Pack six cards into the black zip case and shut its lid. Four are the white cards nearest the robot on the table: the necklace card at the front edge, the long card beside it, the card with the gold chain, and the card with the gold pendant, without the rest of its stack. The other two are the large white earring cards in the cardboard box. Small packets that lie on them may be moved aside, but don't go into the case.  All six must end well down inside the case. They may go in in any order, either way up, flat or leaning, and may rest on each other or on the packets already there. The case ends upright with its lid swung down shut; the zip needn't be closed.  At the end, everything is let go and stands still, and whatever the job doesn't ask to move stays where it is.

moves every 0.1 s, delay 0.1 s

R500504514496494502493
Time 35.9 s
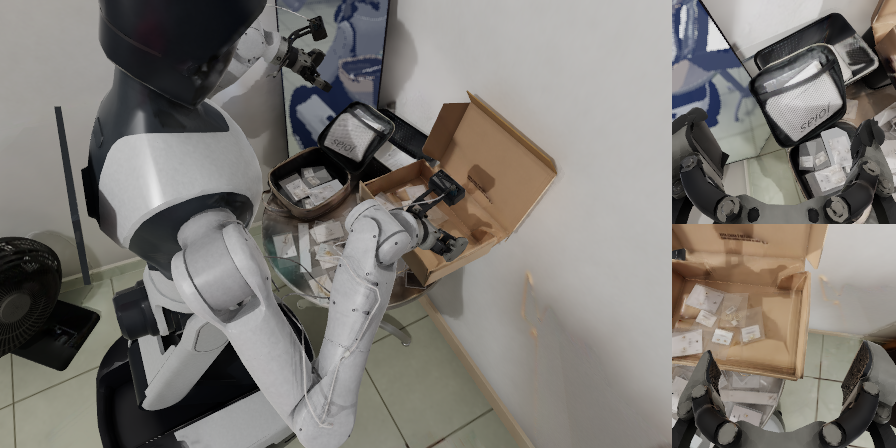C553 R559688387566559547558500419120e493689297 L494680518580557516519499402121e383689490

R499508528491487504493
R499508535490485505489e535483519
R501506535491485504493e535479520
R502506532489485503489
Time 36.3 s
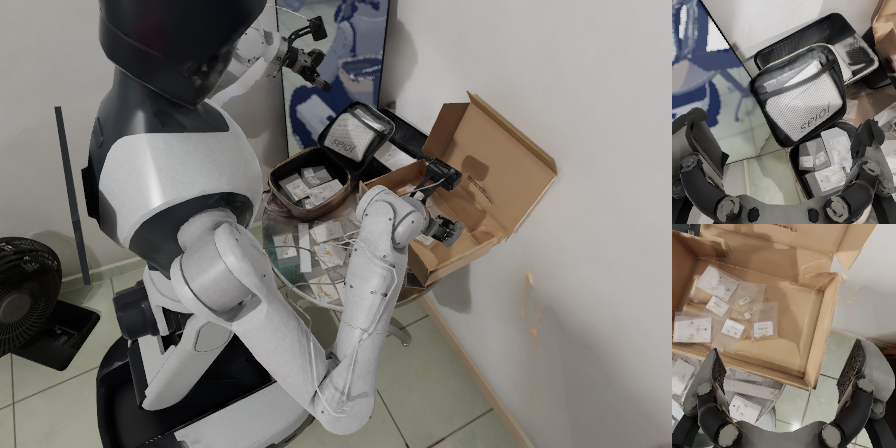C553 R558692400552569550573494432108e502686305 L494680518580557516519499402121e383689490

R501507533489485504493
R500507536490485505489
R500507535490485505493e527477530
R500507535490485505489e527472528
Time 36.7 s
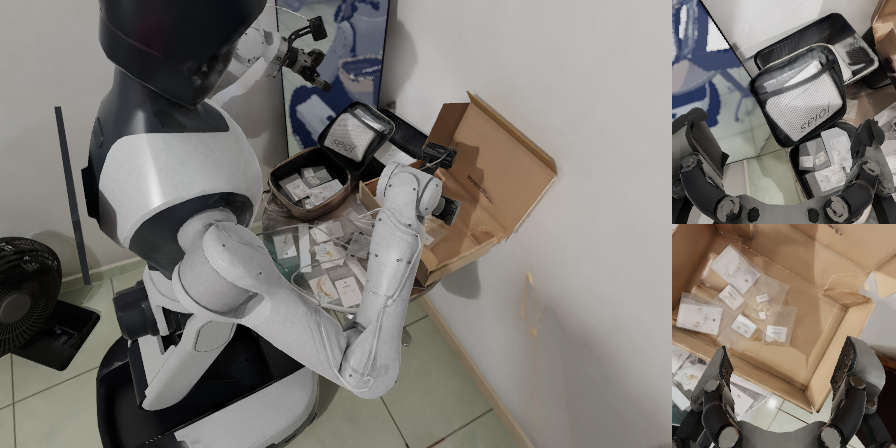C553 R557696413535580549587491451096e512680317 L494680518580557516519499402121e383689490

R503506533490485503493
R501507534490485504489
R499508535490485505492
R499507535490486505489e515470540
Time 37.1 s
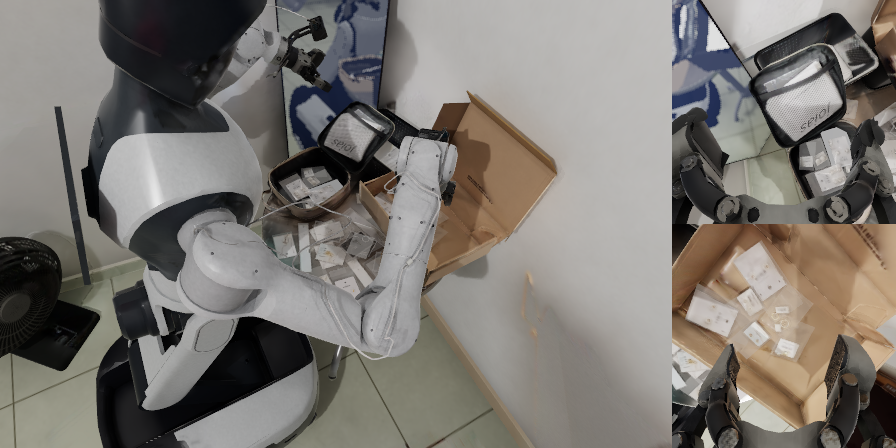C553 R557699426520588543596491473083e519671332 L494680518580557516519499402121e383689490

R500507534489486504493e513466542
R503506532489485503489
R501507533490485504493
R500509532489486505489
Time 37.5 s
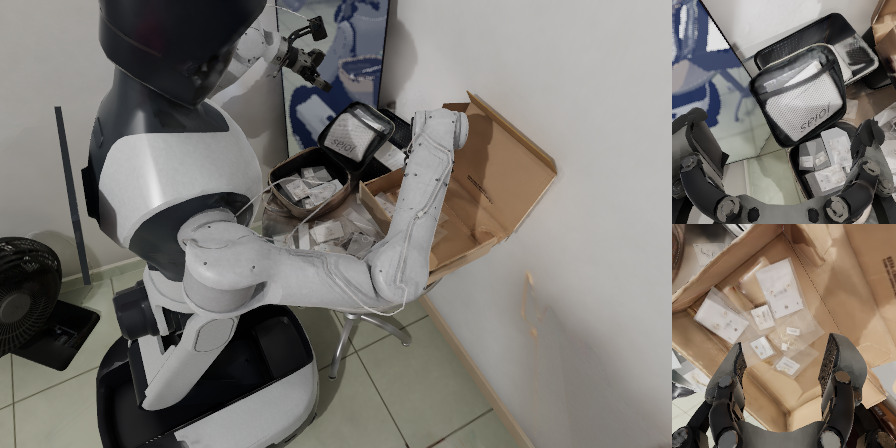C553 R557702440506594532600495496071e521660351 L494680518580557516519499402121e383689490

R500511529489486504493e488465560
R502520521492489502493
R503528513496493501500
R501529507497495501500
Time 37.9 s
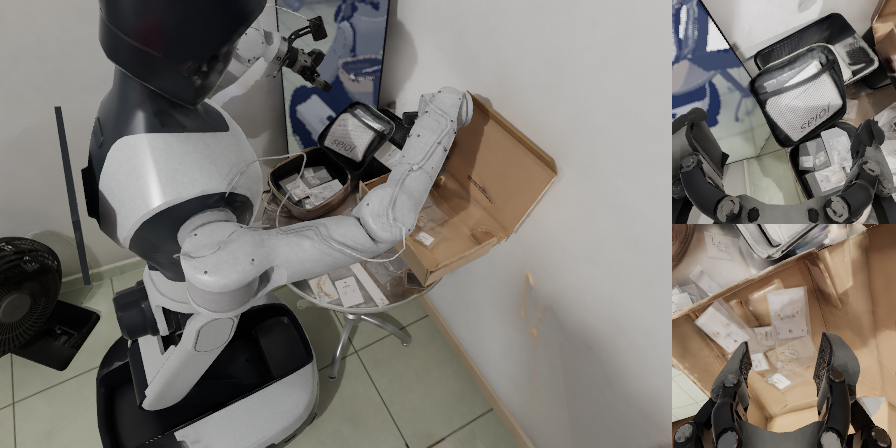C553 R557710449498597523599499514062e517652368 L494680518580557516519499402121e383689490

R499525504498496501500
R499521501
R500519499499498500500e499499502
R500516499e500497501
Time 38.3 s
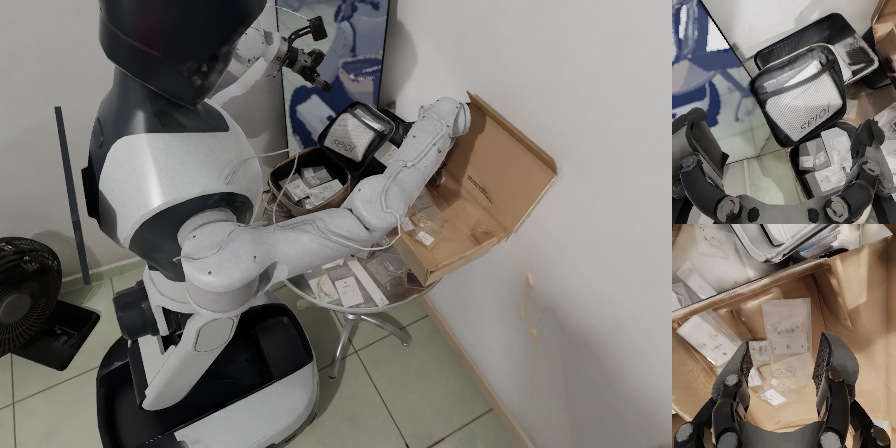C553 R556719451495597522598501518062e514653373 L494680518580557516519499402121e383689490

R503512497499498498500
R501509499
R500509499
R500509499499499500500
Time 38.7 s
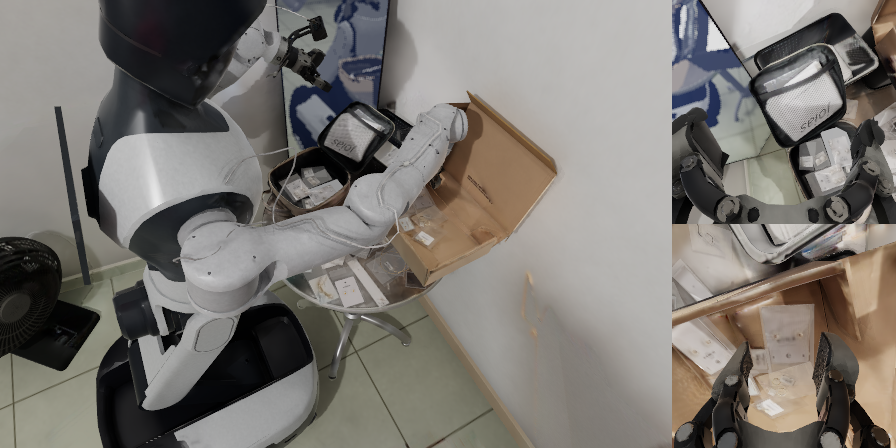C553 R557722450496598521598500520062e514653374 L494680518580557516519499402121e383689490

R500508499
R499508500500499500500
R500506499
R500504499
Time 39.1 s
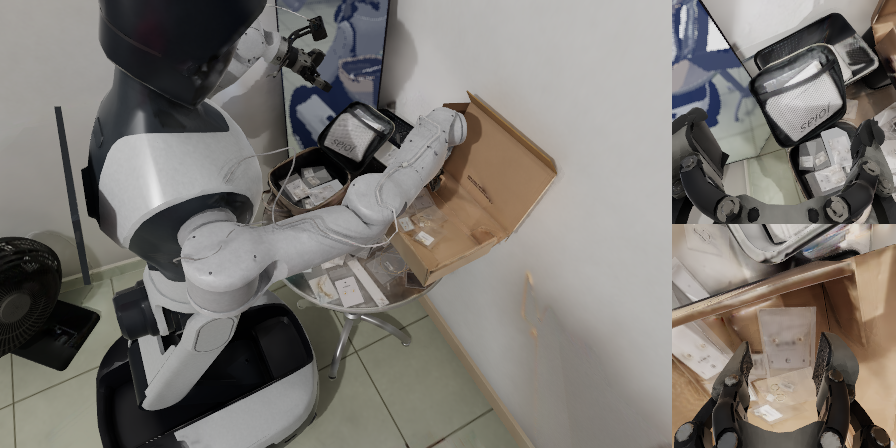C553 R556725450496598521598500521062e513654374 L494680518580557516519499402121e383689490

hold
hold
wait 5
R500502500
R501505501500499501500
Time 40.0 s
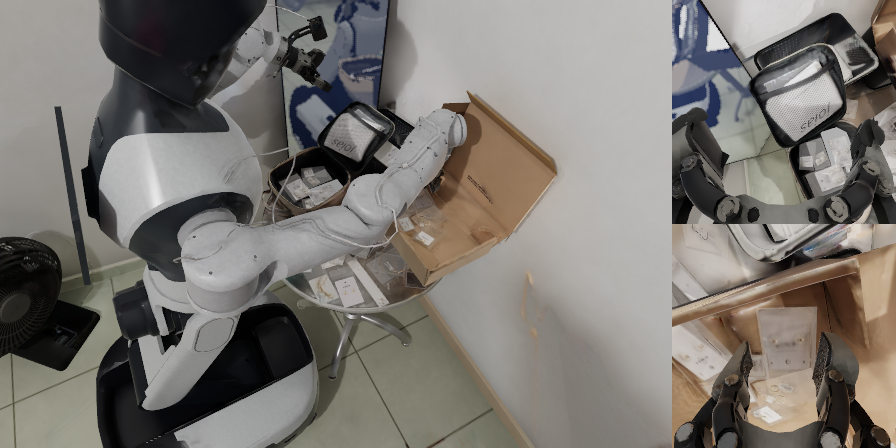C553 R557725450496598521598500521062e513654375 L494680518580557516519499402121e383689490

R501506501
R501506502
R501505501
R499504501
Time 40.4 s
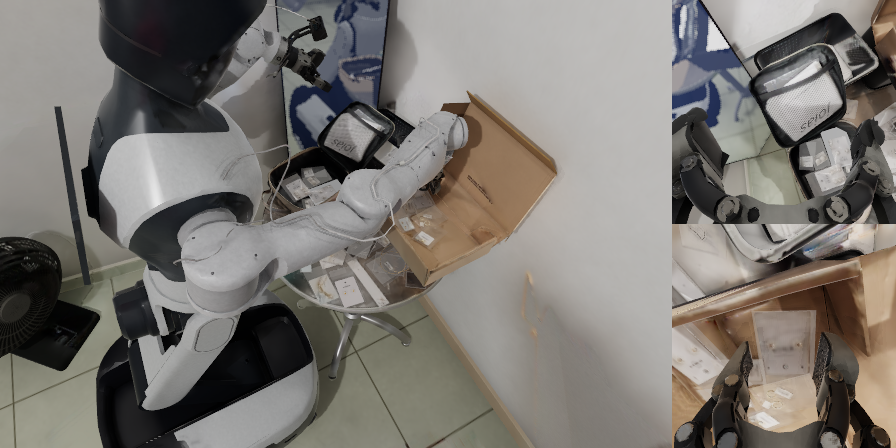C553 R557728451495598521598501522062e511654378 L494680518580557516519499402121e383689490

R499504500
R500504500
R500504500
R500504500
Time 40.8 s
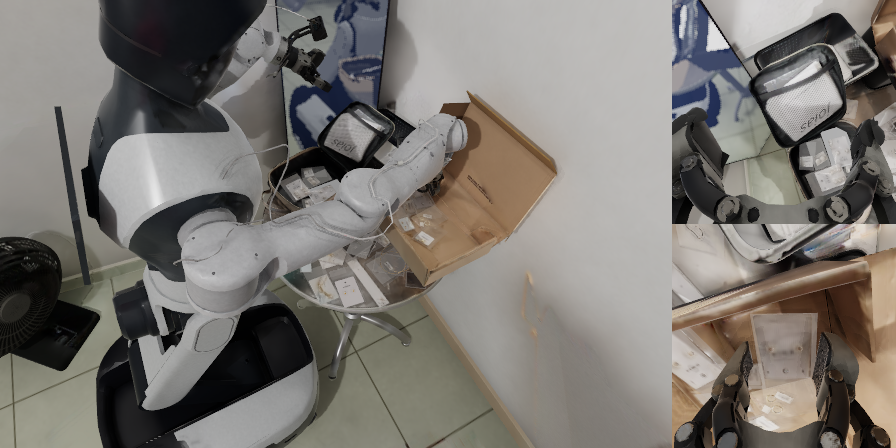C553 R557729450495598521598501522062e510655379 L494680518580557516519499402121e383689490

R499504501
R499504501
R499503501
R500503500
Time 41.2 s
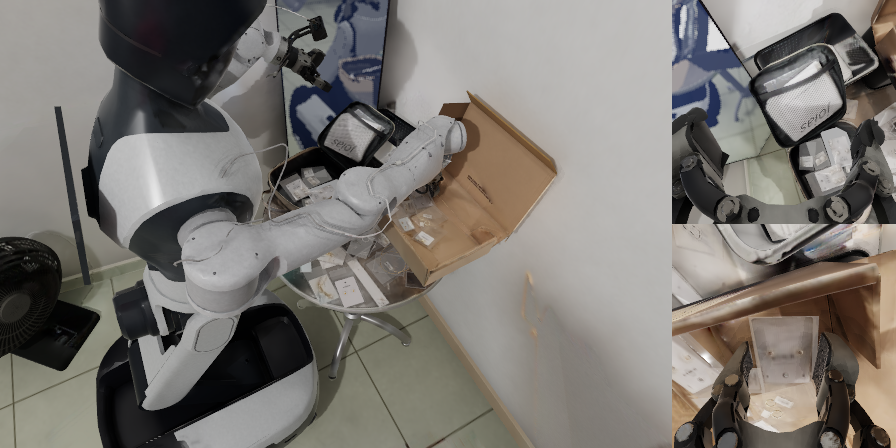C553 R557731451495598521598501522062e509655380 L494680518580557516519499402121e383689490

R500500500
hold
hold
hold
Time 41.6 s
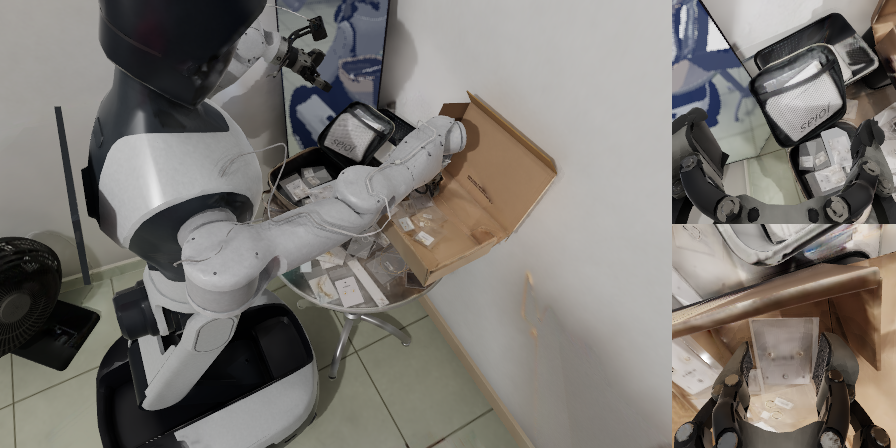C553 R557731451495598521597501522062e508655381 L494680518580557516519499402121e383689490

R500500500500500500477
R500500500500500500477
R500501500500500500485
R500501499500500500488
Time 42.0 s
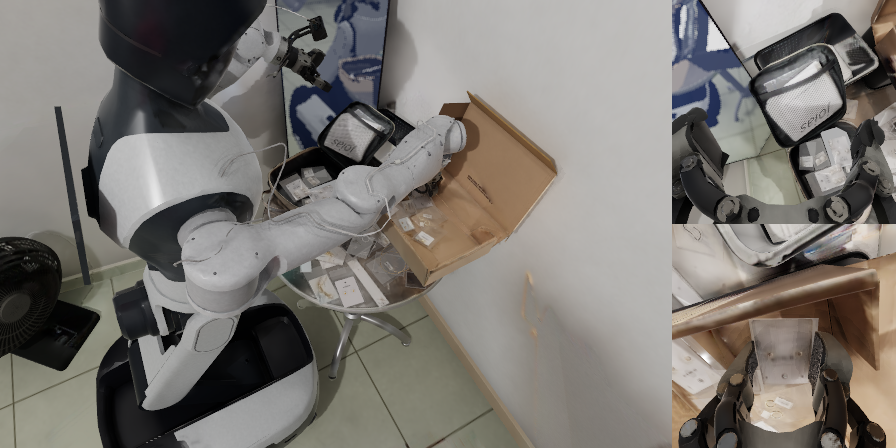C553 R557730451495598521597500522052e508655381 L494680518580557516519499402121e383689490

R500501499500500500488
R500501499500500500488
R500496499
R501489498
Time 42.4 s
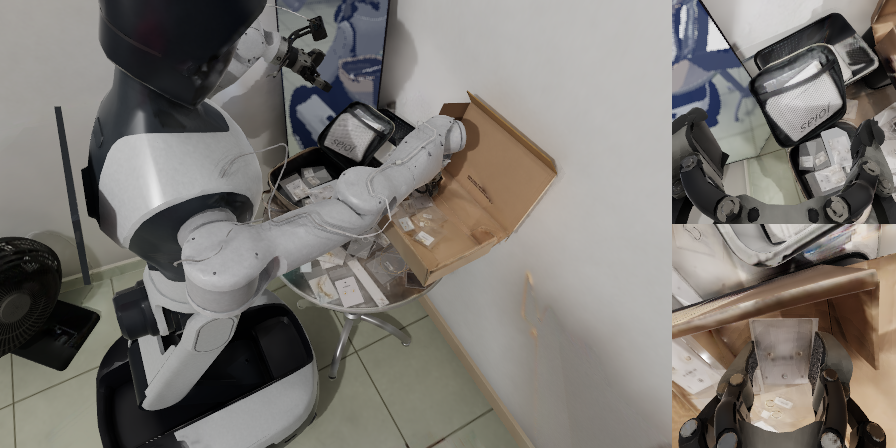C553 R557730451495598521597500522052e510654379 L494680518580557516519499402121e383689490

R502475495
R503462494
R503472496
R502488501
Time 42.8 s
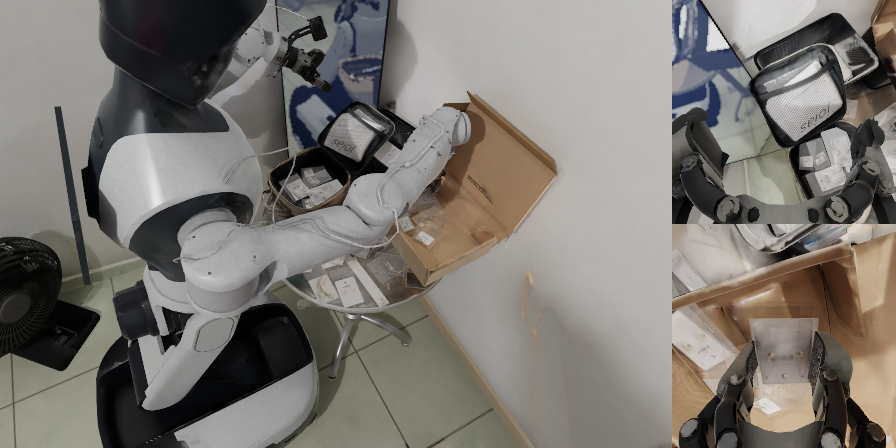C553 R558720448495598520598500522051e514653373 L494680518580557516519499402121e383689490

R500498501
R500498501
R499498501
R499498501
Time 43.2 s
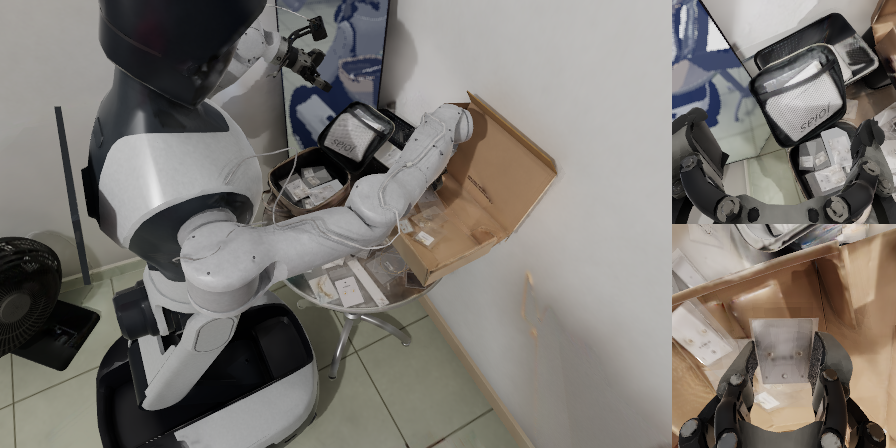C553 R558720449495598521597500523051e515652372 L494680518580557516519499402121e383689490

hold
hold
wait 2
R498478497502498501490
R496456493505496502490
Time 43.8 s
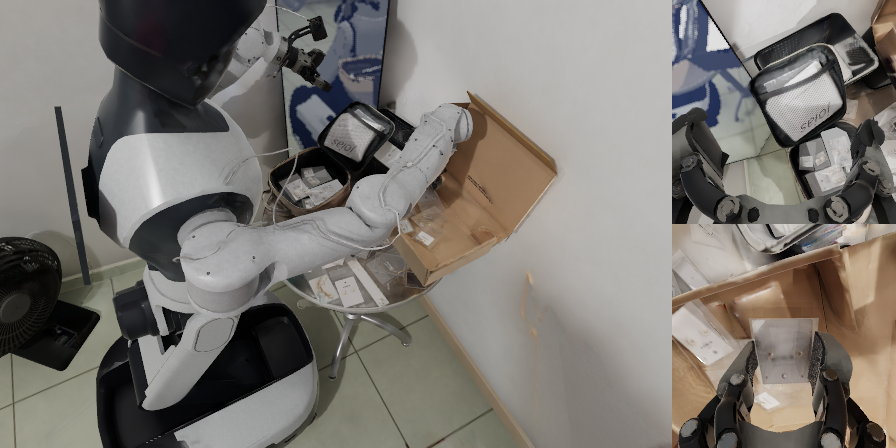C553 R557718448493598521597502523051e516652370 L494680518580557516519499402121e383689490

R488458501506496501490
R478473509506496501490
R473485513504495501490e506487489
R474493513503496501490e504487493
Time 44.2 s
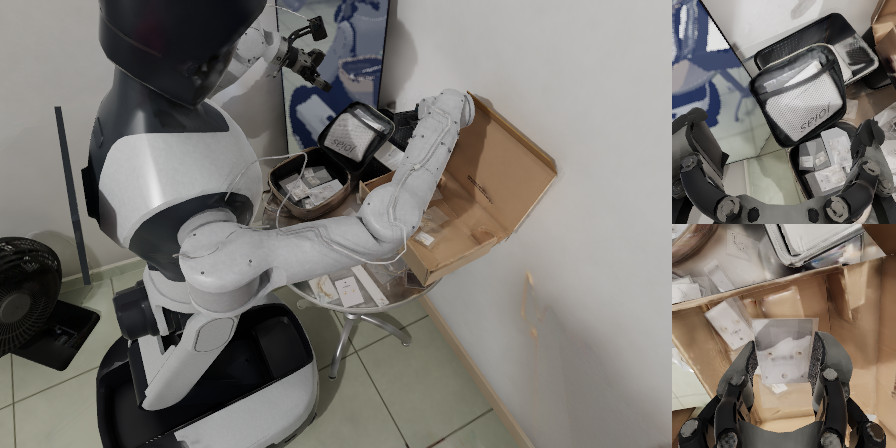C553 R549704451489595529596503529044e520649363 L494680518580557516519499402121e383689490

R474500513502496499495
R469502517503496501500
R468504518503496501500
R500500500500500500500
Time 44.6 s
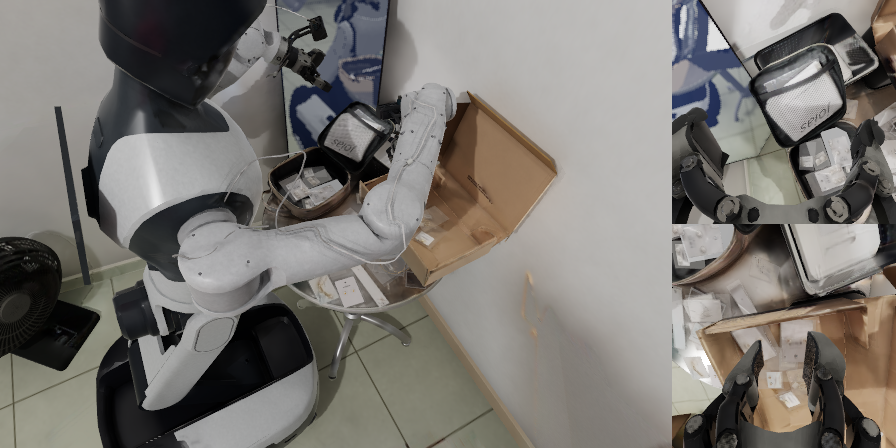C553 R538704457487594532595502532040e521647362 L494680518580557516519499402121e383689490

R500500500500500500500
hold
R494501504
R498501501
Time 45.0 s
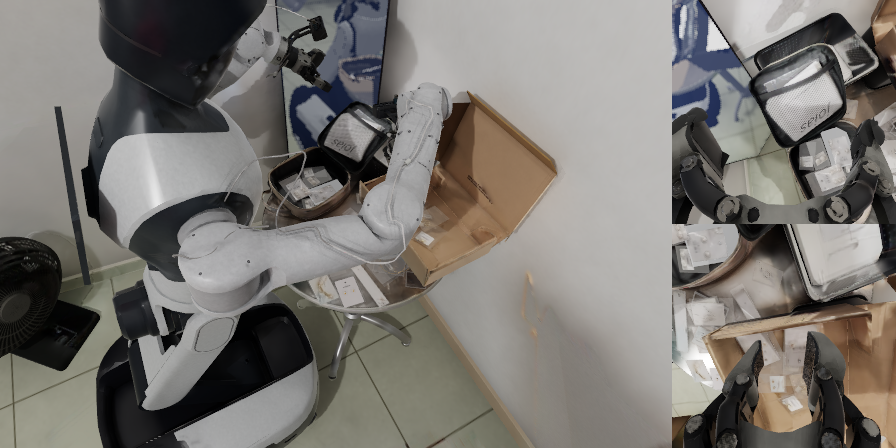C553 R539704456487594532595502532040e521647362 L494680518580557516519499402121e383689490

R499501501
R499501501
R509503493496505499523
R519505484492509497523
R522509481491510496514
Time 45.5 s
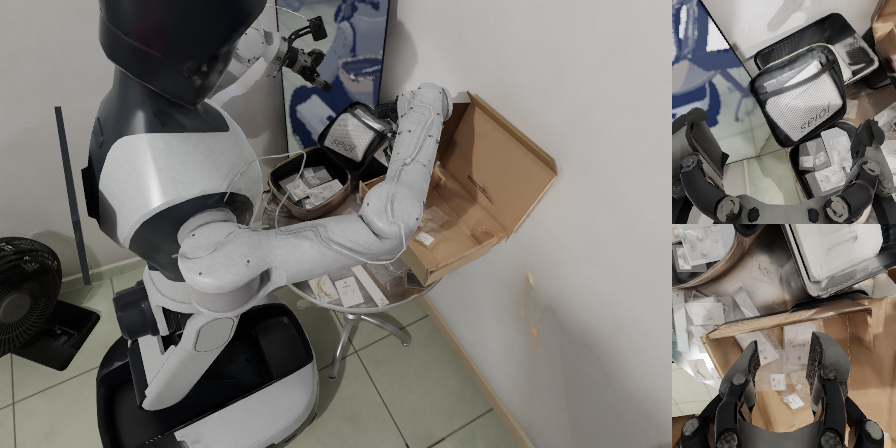C553 R542705453491596528597502526060e521646363 L494680518580557516519499402121e383689490

R520513484491510497500e498489505
R512524490494504498500e498495506
R508528494497498498500
R503529495499496499500
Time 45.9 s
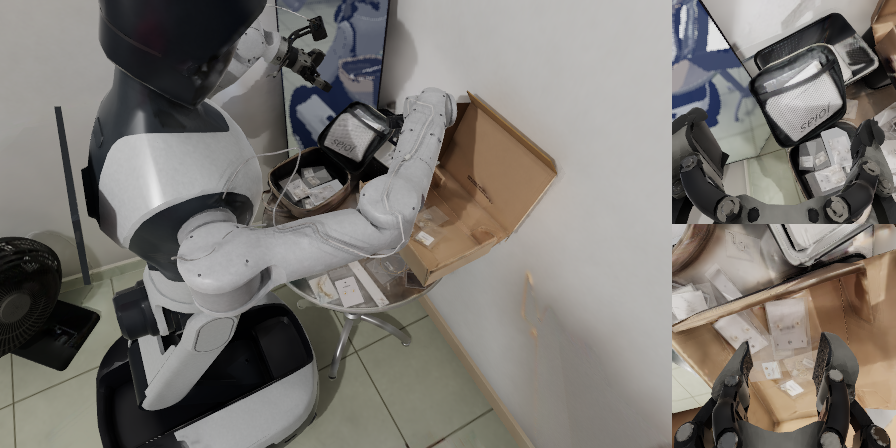C553 R548713449496598521598500520062e520645364 L494680518580557516519499402121e383689490

R501518498
R500514498499498500500
R501514499500498500500
R500516499e498500504
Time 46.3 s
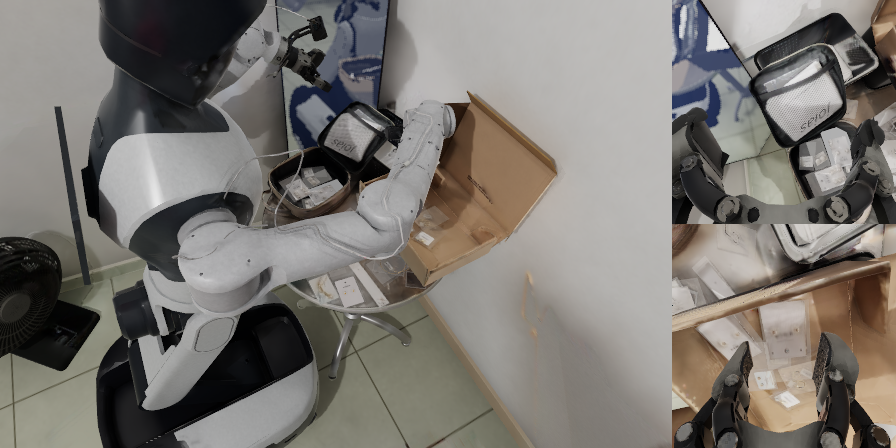C553 R548719449495598521597500523062e520648365 L494680518580557516519499402121e383689490

R499513499499498500500e498498504
R501509498
R501507500
R500508500500499500500
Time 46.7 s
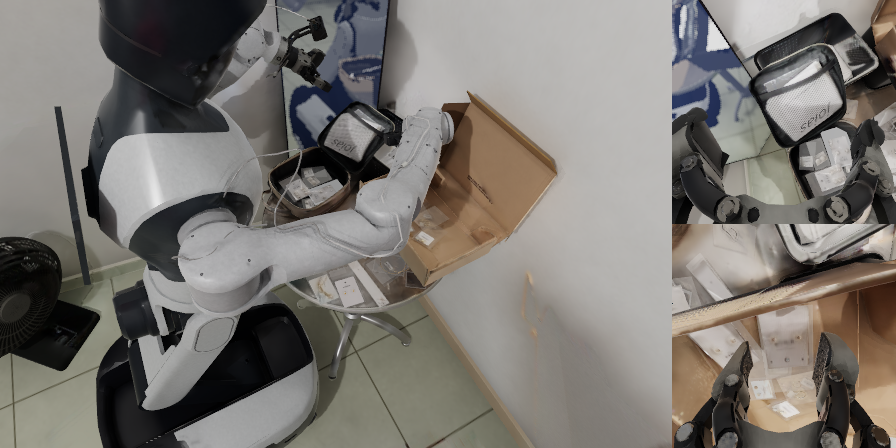C553 R548723449495598521597500524062e519648366 L494680518580557516519499402121e383689490

R500509500
R499509500500498500500
R499506499
R500503499
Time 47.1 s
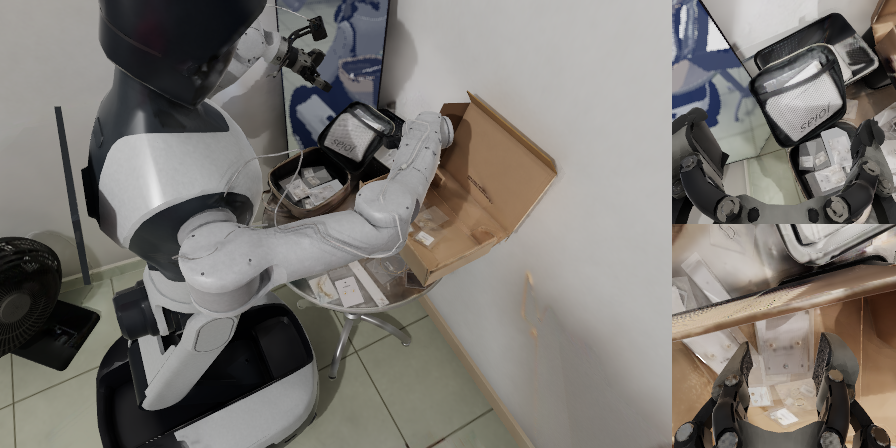C553 R548726449494598521597500526062e519650366 L494680518580557516519499402121e383689490

hold
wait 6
R499503500499499500500
R499506499499497500500
R499508499499496500500
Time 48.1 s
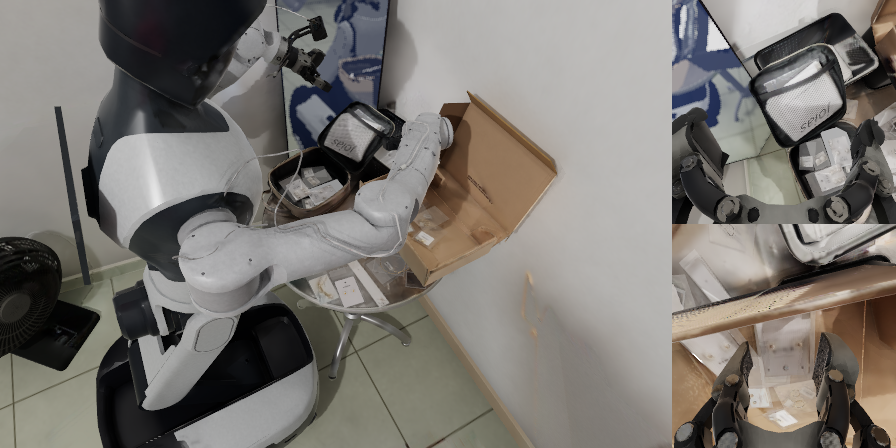C553 R548727449494598520596500528062e519650367 L494680518580557516519499402121e383689490

R501506499
R500504500
R500504500
R500504500
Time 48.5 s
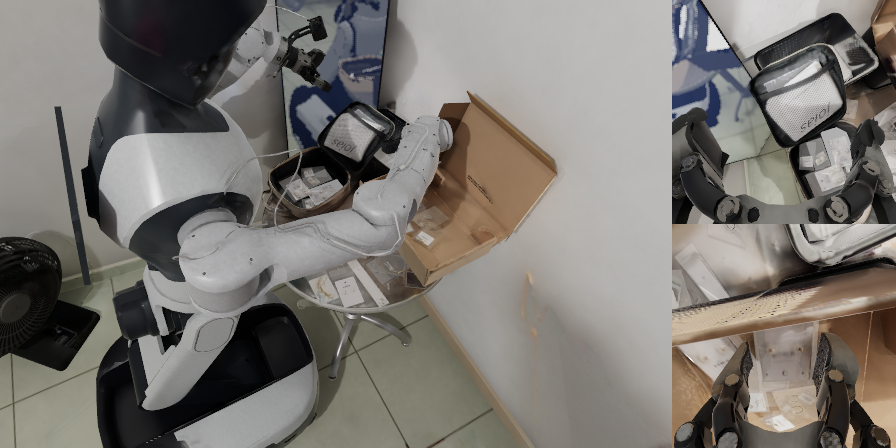C553 R548729448494598519595500530062e518651368 L494680518580557516519499402121e383689490

R500504500
R500504500
R500504499
R500504499
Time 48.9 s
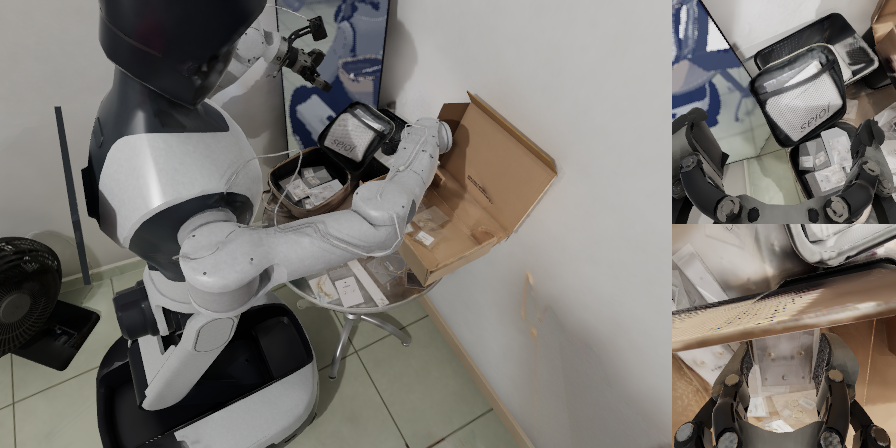C553 R548731448494598519595500530062e518652368 L494680518580557516519499402121e383689490

R500504499
R500500500
hold
hold
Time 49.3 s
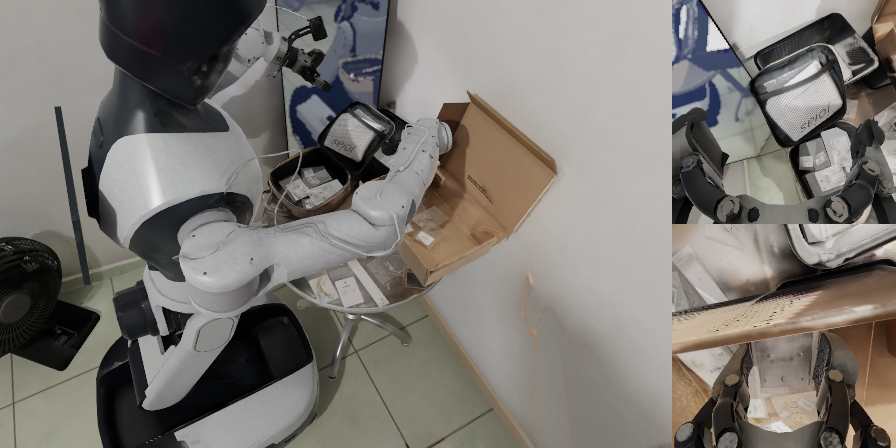C553 R548731449494598520595500530062e518652368 L494680518580557516519499402121e383689490

hold
R500500500500500500477
R500500500500500500478
R500501500500500500485
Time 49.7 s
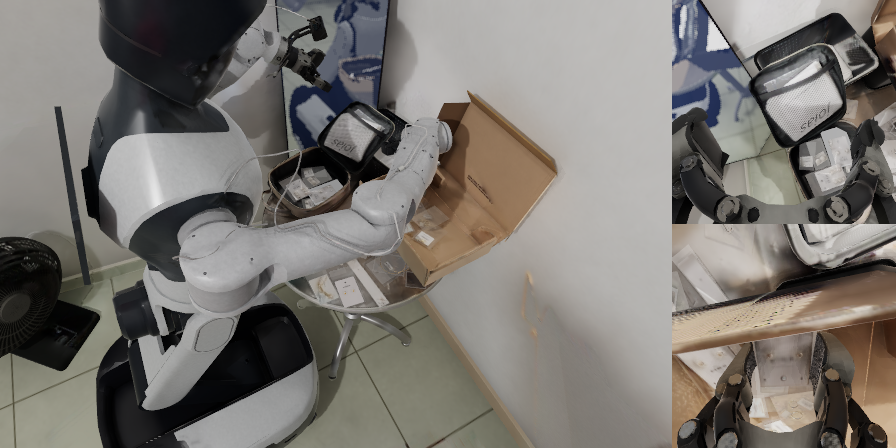C553 R548731449494598520595500530054e518652368 L494680518580557516519499402121e383689490

R500501499500500500486
R500501499500500500486
R500501500500500500486
R500495499
R500489498
R502475495
R505462493
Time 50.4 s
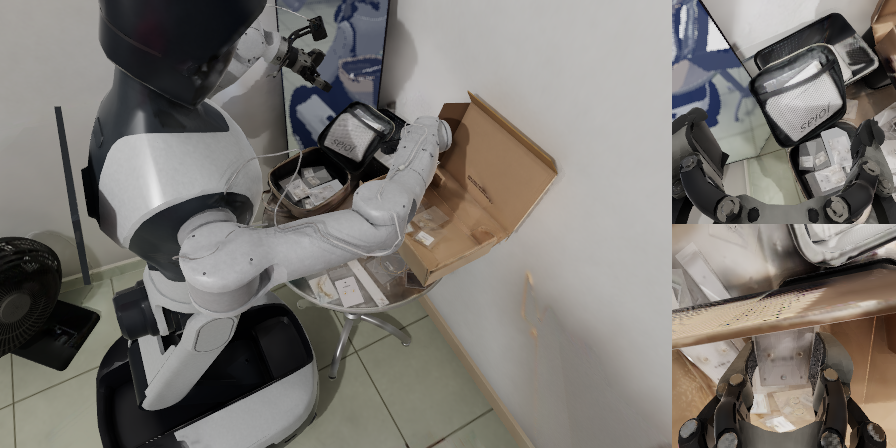C553 R547727447493598519595501531052e518650367 L494680518580557516519499402121e383689490

R505472496
R503488500
hold
hold
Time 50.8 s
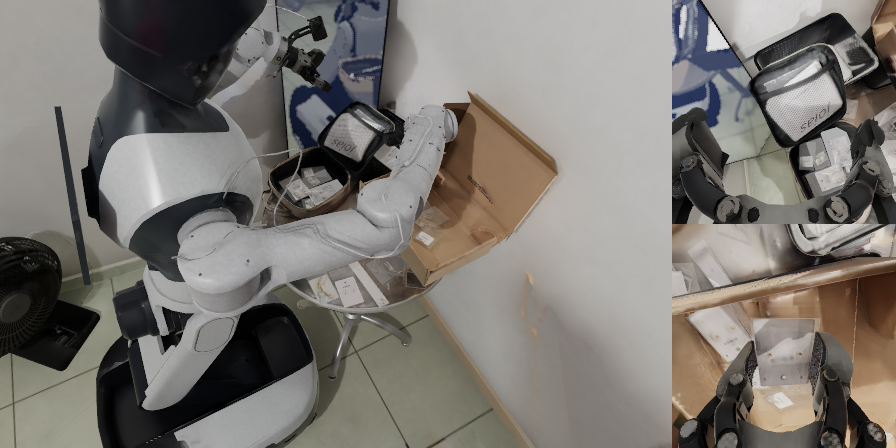C553 R548720447494598519595500531052e521645363 L494680518580557516519499402121e383689490

hold
R499477496502499501490
R497456492503497501490
R489458502504496500490
R478473513503496500490
R475485515502496501490
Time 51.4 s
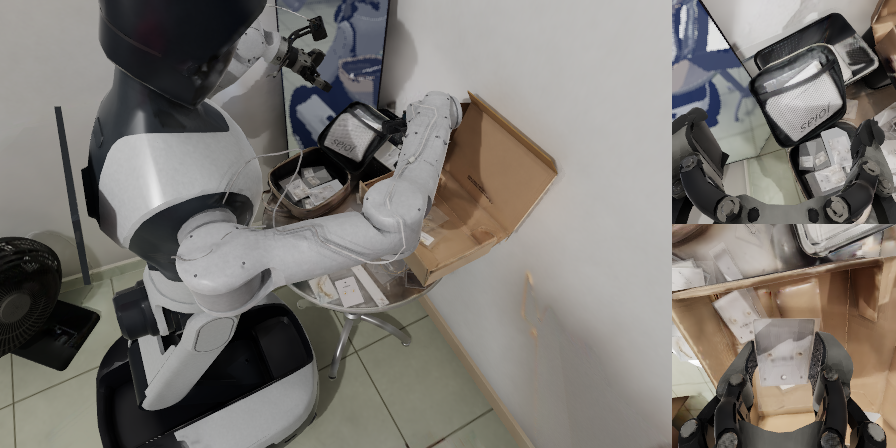C553 R544707447491597522594501534052e522640360 L494680518580557516519499402121e383689490

R475492518503497501490e497488508
R473498522503497501490e495490511
R472501521501496500490
R471503522501497500490
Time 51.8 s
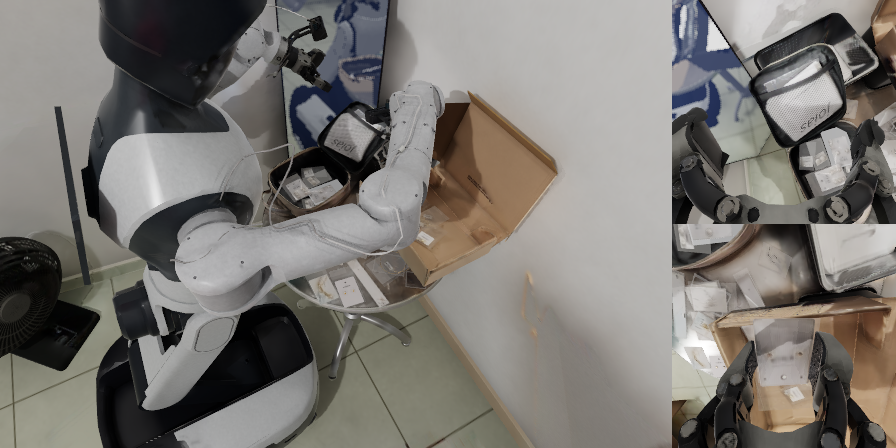C553 R533705454489596525592501538052e521638363 L494680518580557516519499402121e383689490

R470505523502497500490
R469507522502497501490
R470510520502497501490
R470513520502497501490
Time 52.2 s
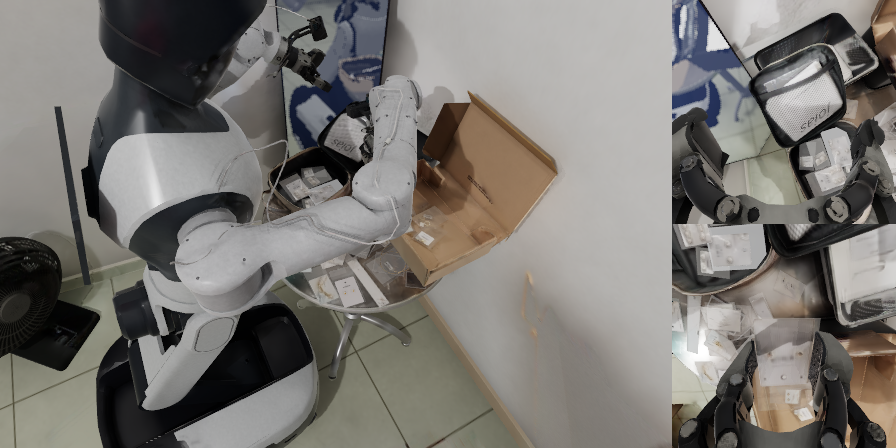C553 R522708463487595527591500541052e518639369 L494680518580557516519499402121e383689490

R471515519501497501490
R472518518501497500490
R473520517
R473521516501498501490
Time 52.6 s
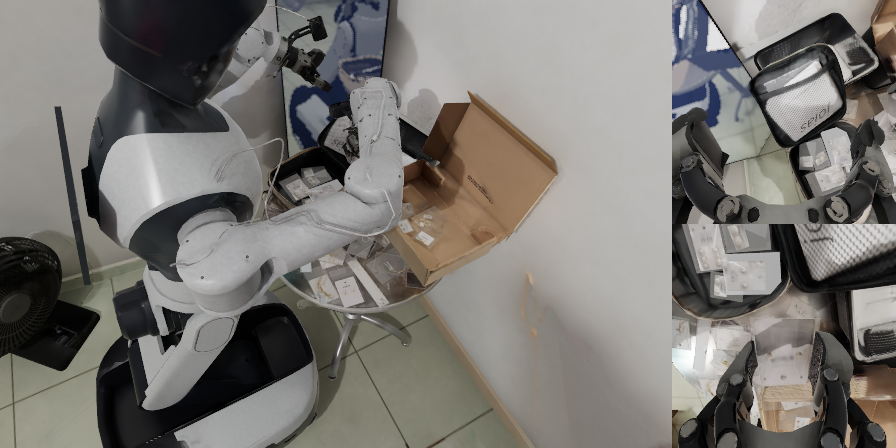C553 R511714470486595529590500544052e514643375 L494680518580557516519499402121e383689490

R474522516502498501490
R475523516501498501490
R474523515501497501490
R474522516
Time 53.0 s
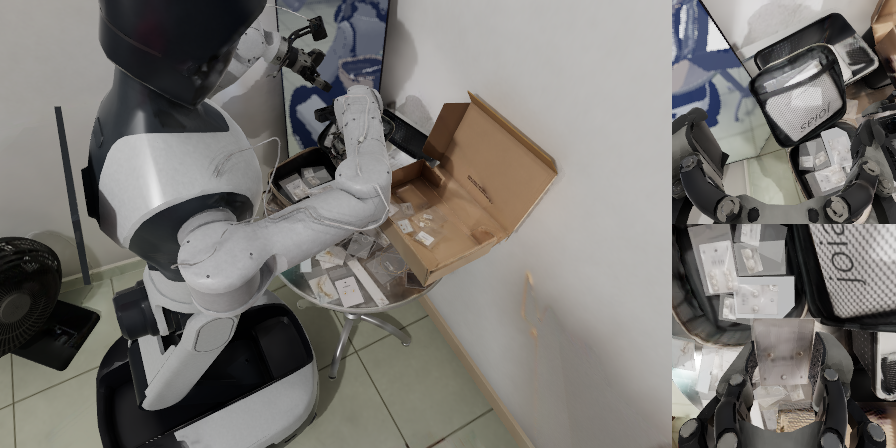C553 R500722477483594530588500547052e510648381 L494680518580557516519499402121e383689490

R474523515501498500490
R474523516501498501490e483520514
R478527513501498501490e482523512
R480530511
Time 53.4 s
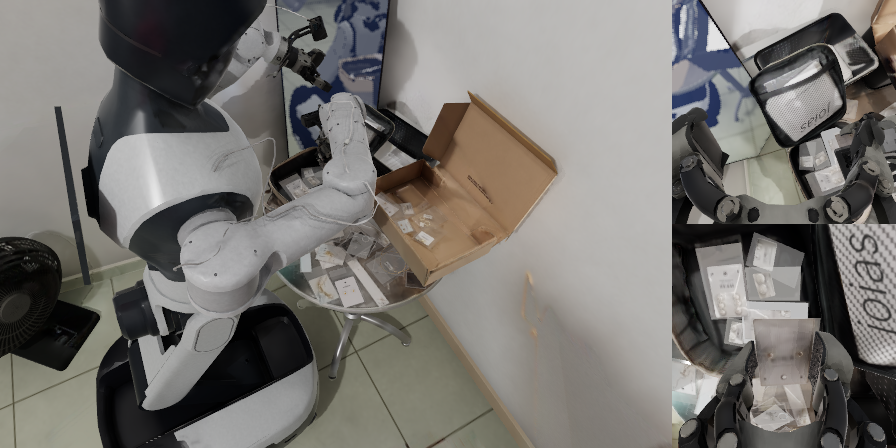C553 R491732482483593531587500549052e503654386 L494680518580557516519499402121e383689490

R482530510501499501490
R489534505
R495537502
R499535499
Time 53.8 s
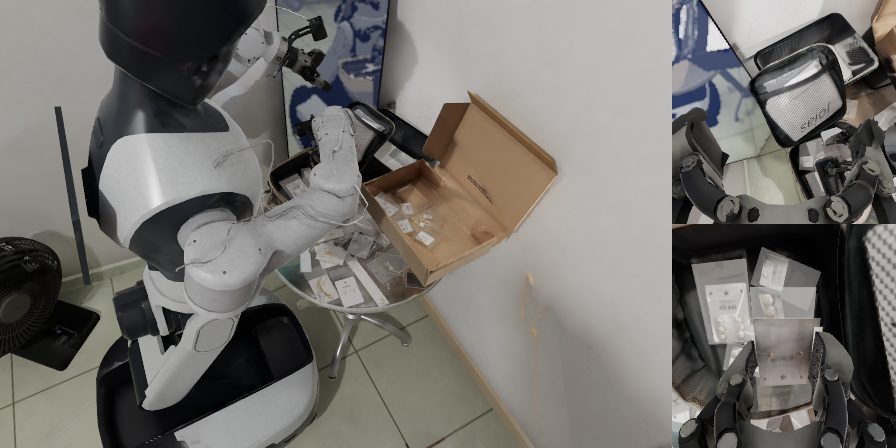C553 R487745485482593532587500550052e496661390 L494680518580557516519499402121e383689490

R498527500
R499521500
R499512500500500500514e491511501
R499505500500500500513e496507499
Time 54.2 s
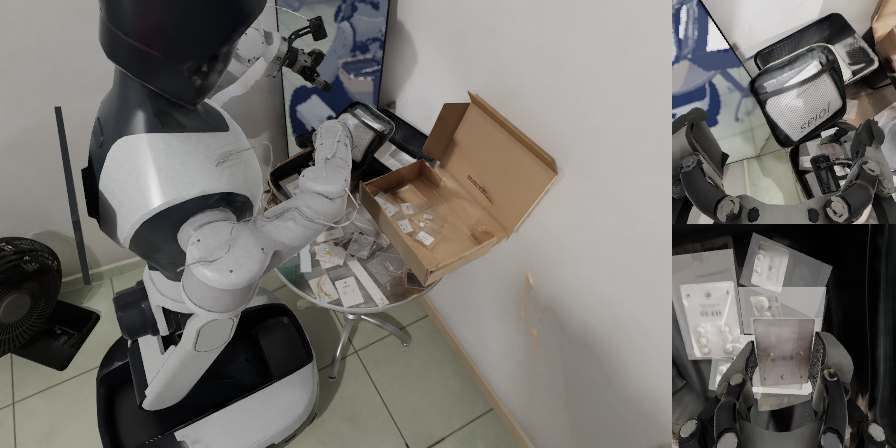C553 R487754485483593531586499550054e491666392 L494680518580557516519499402121e383689490

R497500501500500502510
hold
hold
R498499501
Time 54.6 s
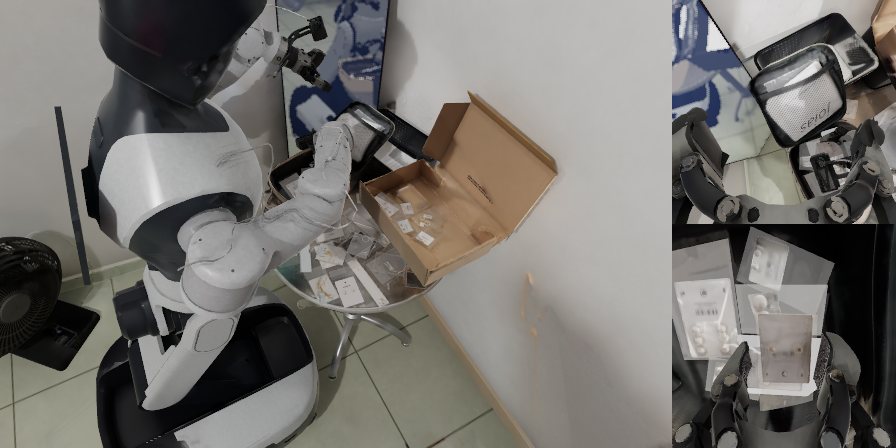C553 R487754485482593531586500550064e491667392 L494680518580557516519499402121e383689490

R498499501
R499480501
R500462500
R503451501
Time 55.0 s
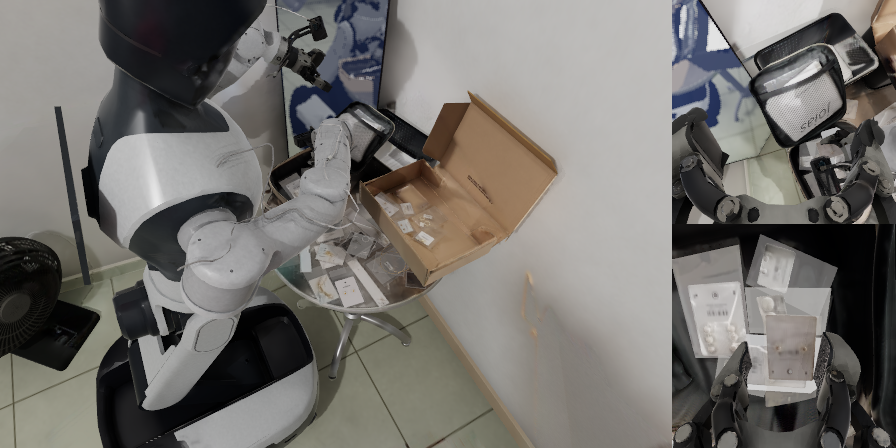C553 R485747485481593531586501550064e493665391 L494680518580557516519499402121e383689490

R504451500
R503470501
R504489501e504501496
R504500499e501505497
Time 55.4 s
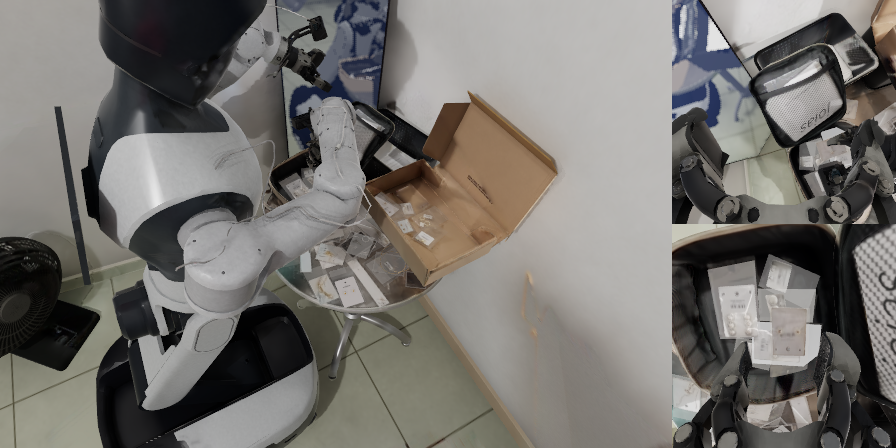C553 R486734485482593531586500551064e499659389 L494680518580557516519499402121e383689490

hold
hold
R502501499
R502501499
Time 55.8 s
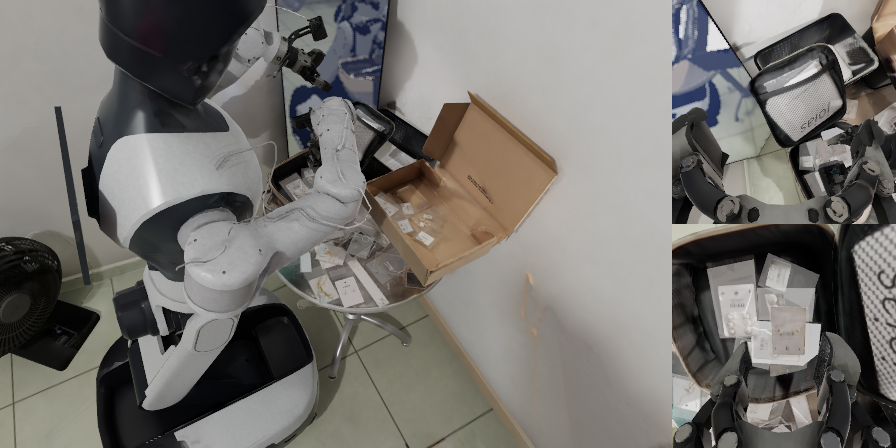C553 R486734485481593531586501551064e499660388 L494680518580557516519499402121e383689490

hold
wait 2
R513486489500501499500
R526473478499502499500
R535464474499503499500
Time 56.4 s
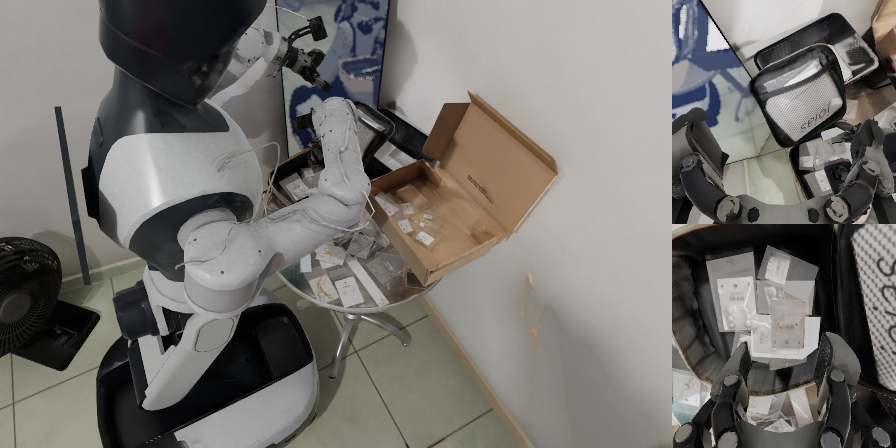C553 R491730480482594530587501549064e504658384 L494680518580557516519499402121e383689490

R533463475499503499500
R532463475499503498500
R533464475499503498500
R530470477499502499500
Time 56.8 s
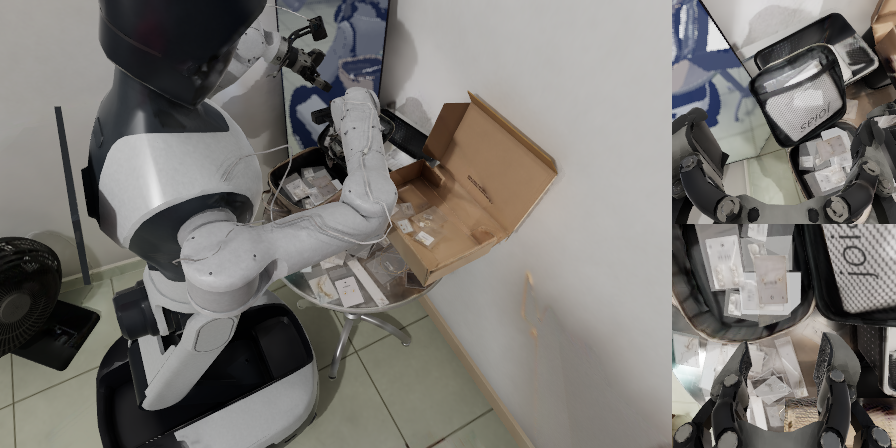C553 R504717470485595529589500546064e514652374 L494680518580557516519499402121e383689490

R527477479499502499500
R524481481
R525485480499501499516
R527488478499502499516e510483481
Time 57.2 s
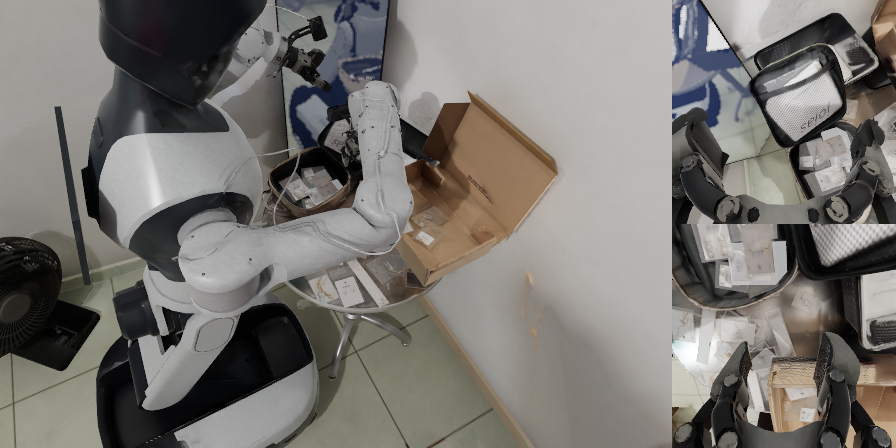C553 R515709461487595528590500544069e519647366 L494680518580557516519499402121e383689490

R527490478499502499511e509482481
R530494477498502498519
R529497477498502499517
R527499476498502500511
